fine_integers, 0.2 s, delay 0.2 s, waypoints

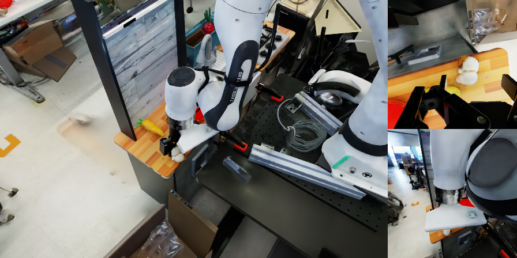R 453 241 73, 5 3 -100, 23 97 4, 86. Camera 102 612 877, 37 -47 -80, -78 -62 1
45325,24108,7324,3558,30788,538,8647

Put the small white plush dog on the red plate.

45906,24143,7009,3536,30611,590,8647
